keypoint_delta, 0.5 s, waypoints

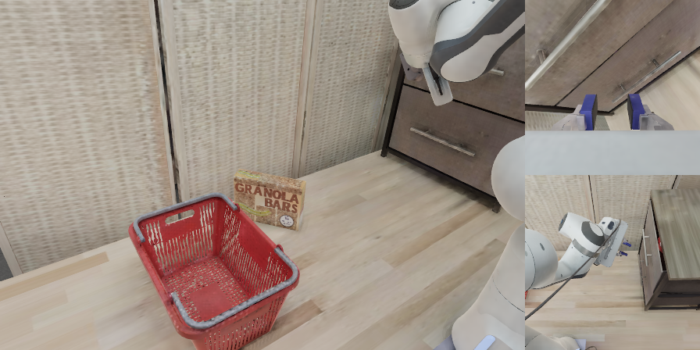R 424 233 847, 57 66 50, 8 55 -83, 33. Camera 544, 1 51 86, 100 -3 0

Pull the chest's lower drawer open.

R513639507551429492518471529
